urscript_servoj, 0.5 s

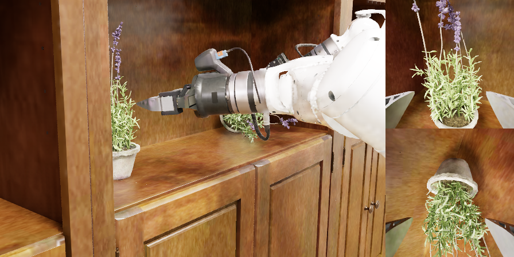R joints 106 31 -110 -93 147 12 -34, 584 -291 117, 75 32 -58, -51 -28 -81, 87. L joints 75 -49 -37 -113 -42 0 73, 532 225 157, 94 33 -12, 33 -94 1, 85. Camera -91 884 284, 61 -76 -19, -78 -63 0
servoj([1.8491, 0.5363, -1.9224, -1.6218, 2.5719, 0.2010, -0.5896]) # right
rq_move(0) # right
servoj([1.3075, -0.8562, -0.6513, -1.9691, -0.7329, -0.0085, 1.2738]) # left
rq_move(3) # left

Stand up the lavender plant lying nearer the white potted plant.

servoj([1.8875, 0.5686, -1.9380, -1.5727, 2.5809, 0.2100, -0.6130]) # right
rq_move(0) # left
